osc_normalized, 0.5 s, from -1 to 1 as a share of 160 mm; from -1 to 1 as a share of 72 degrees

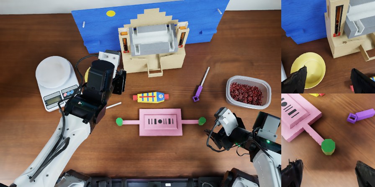R 209 -216 62, 50 50 -70, 71 -71 0, 64. L 367 139 201, 77 -10 -63, -15 -99 -4, 64. Camera 29 38 895, 35 1 -94, -1 -100 -1

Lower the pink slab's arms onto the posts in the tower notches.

[0.000, 0.000, 0.000, 0.000, 0.002, -0.001, -0.36, -0.682, 0.166, -0.488, 0.014, 0.046, -0.272, -0.34]
